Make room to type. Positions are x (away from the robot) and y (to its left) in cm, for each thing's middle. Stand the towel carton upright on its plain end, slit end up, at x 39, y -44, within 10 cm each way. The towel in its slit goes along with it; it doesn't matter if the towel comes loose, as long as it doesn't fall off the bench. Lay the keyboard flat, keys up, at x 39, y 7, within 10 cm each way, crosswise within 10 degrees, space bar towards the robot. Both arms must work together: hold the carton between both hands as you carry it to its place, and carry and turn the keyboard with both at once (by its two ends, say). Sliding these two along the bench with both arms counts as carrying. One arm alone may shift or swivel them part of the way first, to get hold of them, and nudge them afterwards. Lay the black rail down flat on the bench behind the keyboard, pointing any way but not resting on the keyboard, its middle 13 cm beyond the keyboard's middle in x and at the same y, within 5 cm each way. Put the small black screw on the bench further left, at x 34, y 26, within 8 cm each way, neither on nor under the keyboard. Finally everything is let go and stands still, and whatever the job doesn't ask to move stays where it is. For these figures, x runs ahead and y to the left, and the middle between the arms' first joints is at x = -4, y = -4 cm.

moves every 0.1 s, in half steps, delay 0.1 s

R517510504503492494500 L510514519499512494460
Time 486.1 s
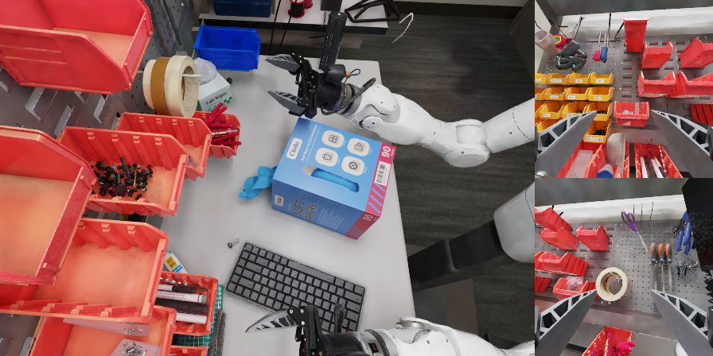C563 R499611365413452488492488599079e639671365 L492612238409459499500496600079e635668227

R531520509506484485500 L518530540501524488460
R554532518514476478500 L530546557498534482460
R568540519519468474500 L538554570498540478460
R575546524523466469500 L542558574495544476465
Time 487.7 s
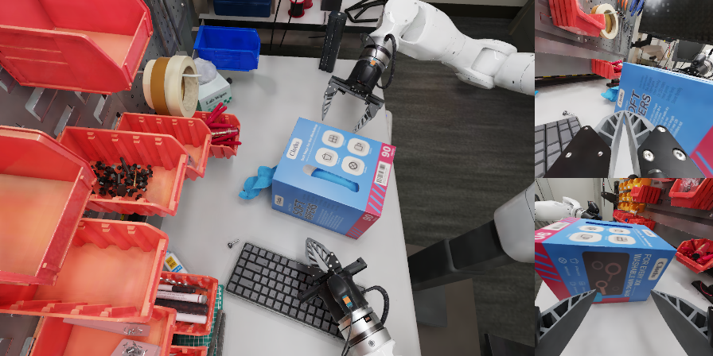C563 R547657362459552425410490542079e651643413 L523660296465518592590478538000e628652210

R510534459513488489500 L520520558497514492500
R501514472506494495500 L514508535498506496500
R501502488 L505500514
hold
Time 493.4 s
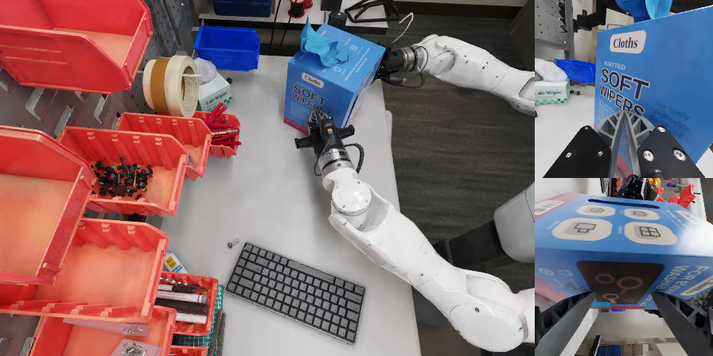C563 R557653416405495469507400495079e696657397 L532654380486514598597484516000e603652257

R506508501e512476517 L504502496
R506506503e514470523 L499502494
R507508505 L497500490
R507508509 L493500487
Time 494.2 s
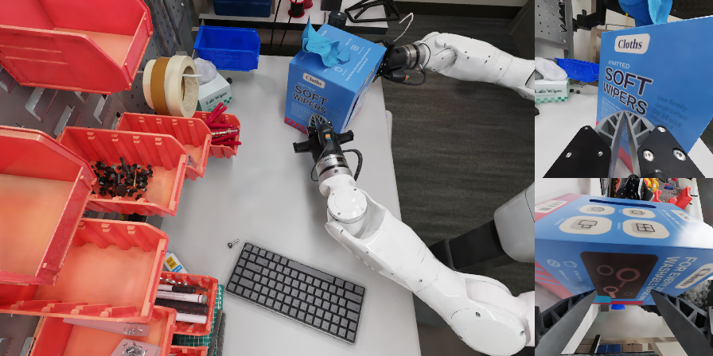C563 R559653419405495468507400495079e698651402 L531654377488514598598484514000e602651255

R502506500
R500504500
hold
hold
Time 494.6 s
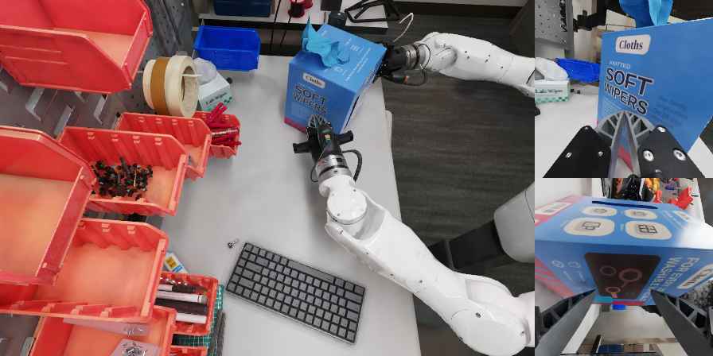C563 R559654418405496468506400496079e699649402 L531654376488514598598484514000e602651255

hold
hold
R517502510498500500500 L493502487
R535502522496500498500 L485502473
R566506499485500492500 L478502448488498497500
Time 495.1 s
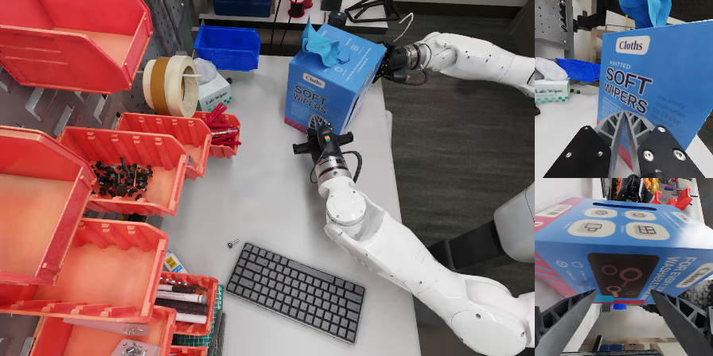C563 R562654419406496467506400497079e701648402 L530654375488514598598483514000e602651254

R589510468474500487500e586448473 L479500434477496496500
R589516430466496481500e595432468 L484492423472496497500
R579518413463494478500 L490494421467498495500
R545518395463490478460 L489496415465498496500
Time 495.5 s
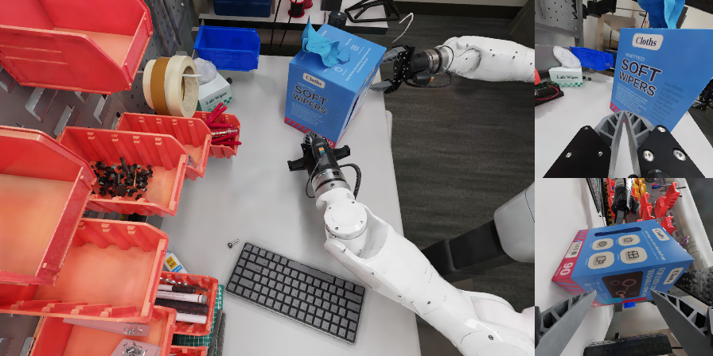C563 R577656412406498467496402517079e714640398 L526656361487531594596481519000e600647246

R514518386462488480460 L489498413468498497500
R481516379462486482460 L484500409470502499500
R463518379464484482460 L480504408472504499500
R449512381466484481465 L474506408472504497500
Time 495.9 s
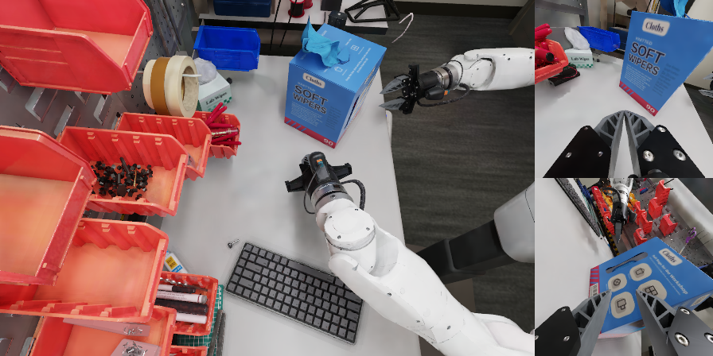C563 R578659391408502461481411542027e718632398 L524656343489551585596483522000e596637237

R442512386468484481482 L474510408470506497500
R438508388468486481500 L474510406470504499500
R438508390468486479500 L474512402474500501500
R444504387465488476500 L480514402480498502500
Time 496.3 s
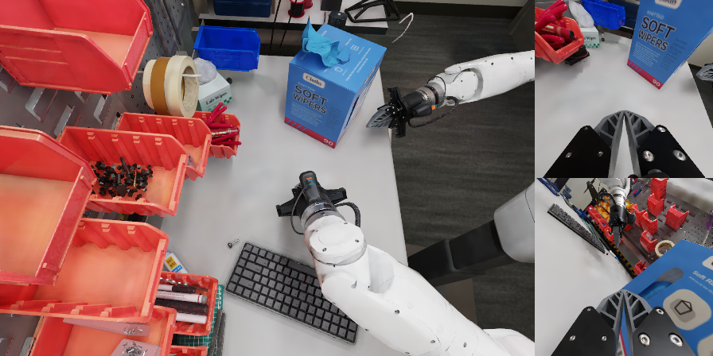C563 R566663370412504452464428559000e706632408 L520658324493567574597486522000e593625231

R446504391465490474500e415520535 L483514399484498502500e510466457
R454502392465490470500e420530521 L485514397488498503500e515472452
R459500394466492467500 L483514397490496505500
R460498392472492465500 L485514397494496505500
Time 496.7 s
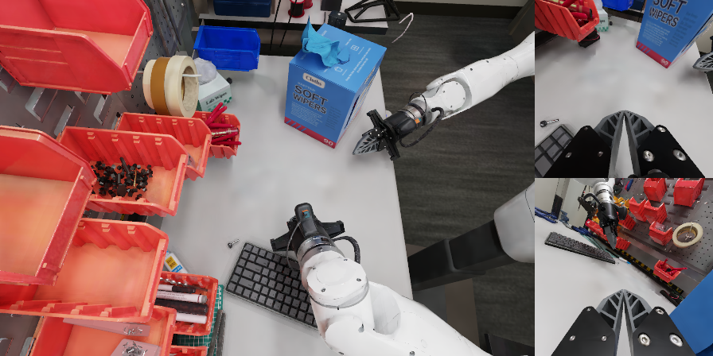C563 R555665349416511446448455572000e689636415 L517661304491574567596490524000e595619223

R460496388476492464500 L489514401494498505500
R454490386482490466500 L487516397494498503500
R451488382488486465500 L487518399496498502500
R442488386499484468500 L485516397496496504500
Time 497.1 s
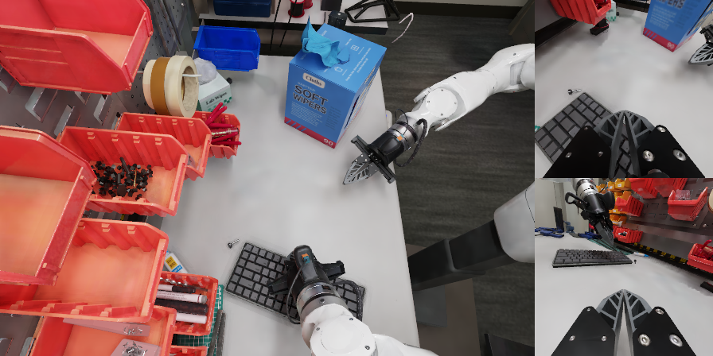C563 R547668328425527440435483574000e671649410 L514663284488575565597494525000e599617216

R438490388503482472500 L487518397496496504500e519484470
R432492389509480475500 L489524399496496504500e517486474
R430498391514478476500 L487528395494496505500
R431508399516478480500 L490534409
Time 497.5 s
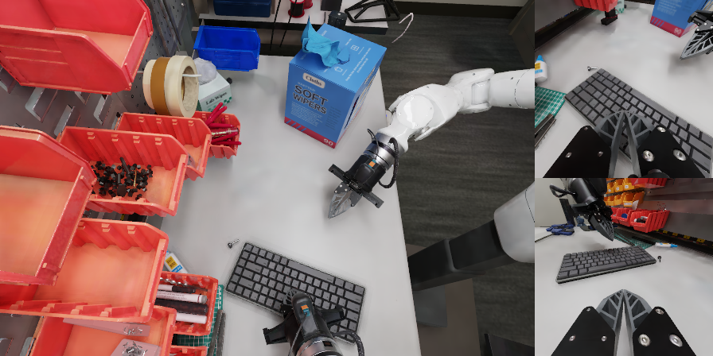C563 R536670306441545433424497564000e643656398 L512667264484576563596498527000e602615211

R432524407518480482500 L489540419498496502500
R451540435515486486500 L492542445
R468546461509492493500 L498546466
R485534488506496497500e481484490 L501528488
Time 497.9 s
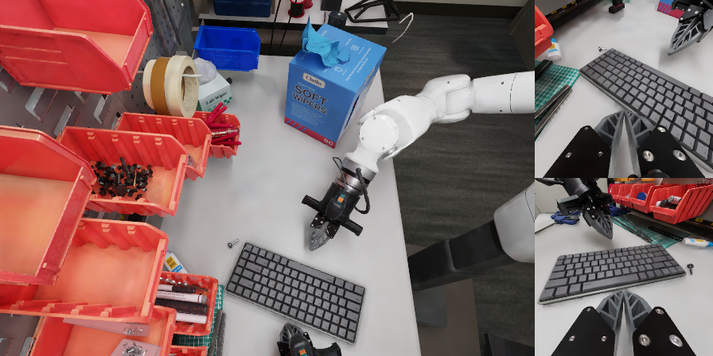C563 R525675290456557431416500554000e620649385 L510674250481576562596501528000e603616210

R496512496e490488503 L502514498
R496496500 Le504494496
hold
hold
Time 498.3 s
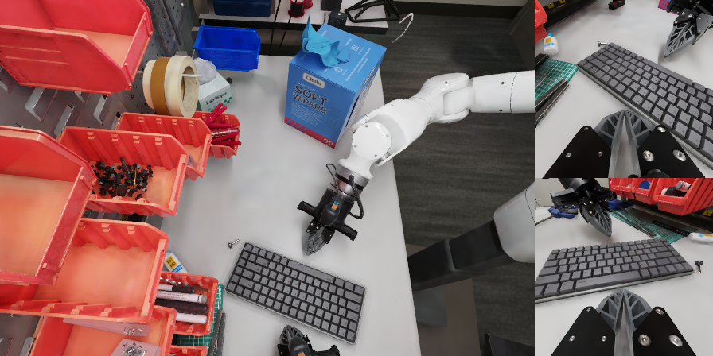C563 R524678288457559432415500553000e618647384 L510677249482576562596500529000e602617211

hold
hold
hold
hold
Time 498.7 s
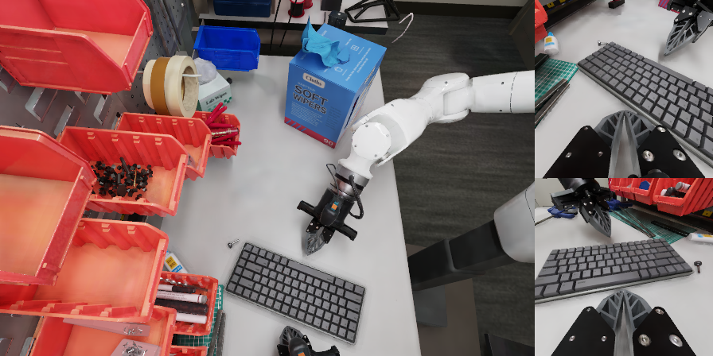C563 R524678288457559432415500553000e618647384 L510677249482576562596500529000e602616211

hold
hold
hold
R495514492 L499512508
R492530485 L500528516
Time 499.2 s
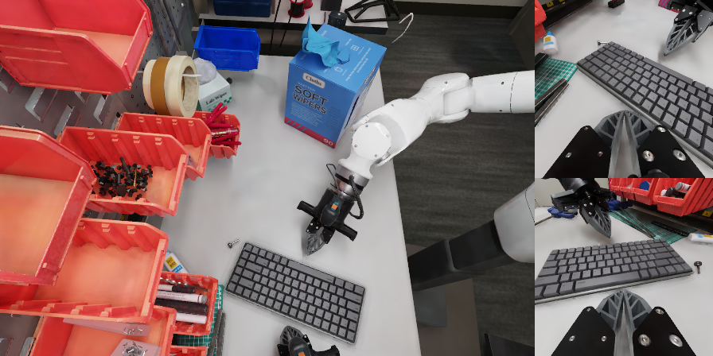C563 R524678288457559432415499553000e618647384 L510677249481576562596500529000e602616211

R492530485 L502534518
R495522486 L500532518
R495514490 L500520516
R495512492 L503512514
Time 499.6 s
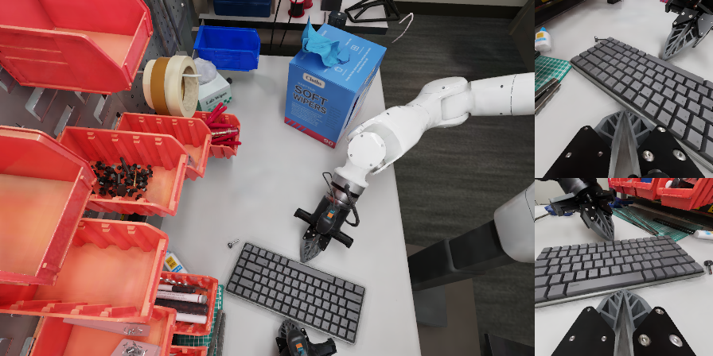C563 R522683285457559431415500553000e617648381 L510682252481576562596500529000e602618211

R498506496 L505506514
R502500496 L508504515
R503492492 L508500517e509494487
R506488485e492490503 L509498525e507492489
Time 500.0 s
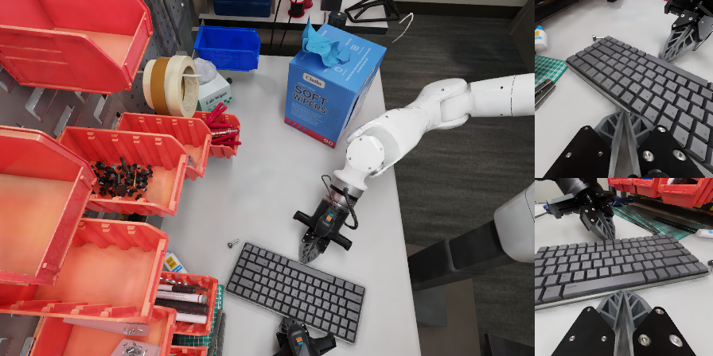C563 R522684284457559432415500553000e616648380 L510683254481577561596500530000e603619211

R506482483e490486503 L509496529
R506476477 L510492533
R506468477 L510486533
R505460475 L509478531504506500500
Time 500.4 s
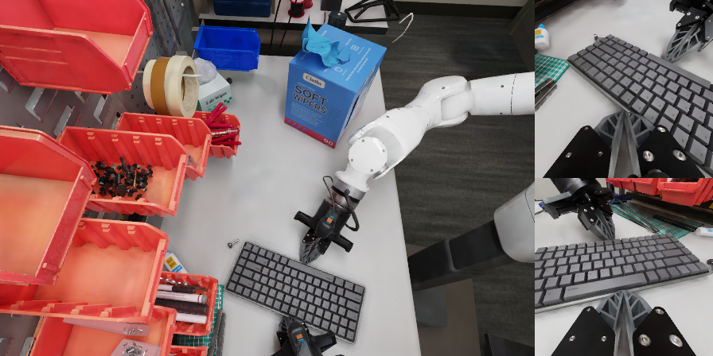C563 R522683284456561434416499555000e615647380 L510683254479578559595501532000e604618209

R514458476494498503500 L512476535504510500500
R524462479494500503500 L516478539504512500500
R539474486494500503500e516506522 L525486548504516500500
R547482491494500503500e523508530 L530490553504520498500
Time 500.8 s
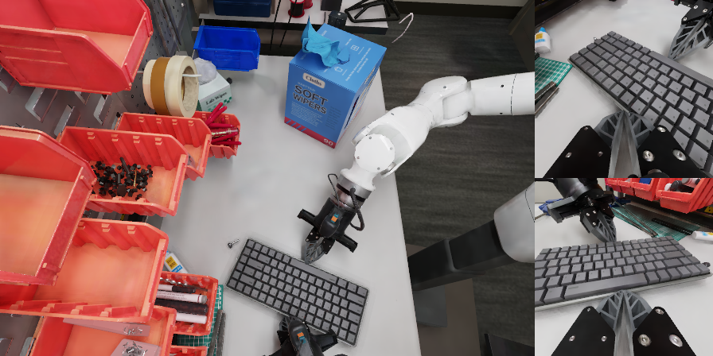C563 R525679284454561435418499557000e617648382 L511681255480578559596502529000e604617209

R555486492496500502500 L534490557504524498500
R560488494496502502500 L532490559504526498500
R558486494494504503500 L534490559506526497500
R552486495494504503500 L536492557506526495500
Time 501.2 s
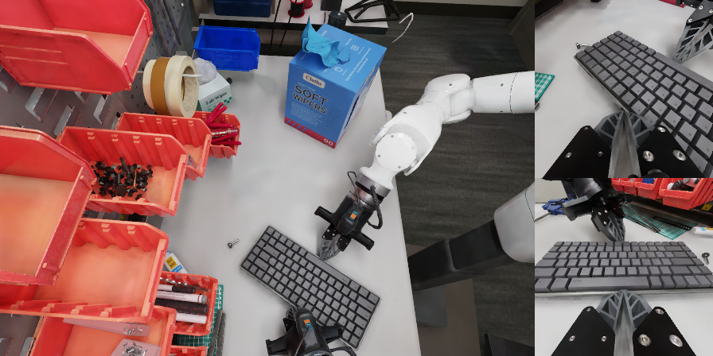C563 R534680286453561437420499559000e622651386 L514680260487579560598502519000e603616210

R550484495496504502500e525506524 L538494554504526496500e484486518
R548484497496506502500e523500526 L536494557502526498500e484484518
R546484497496504504500 L538494554502526498500
R544488497496506502500 L542496554502526496500
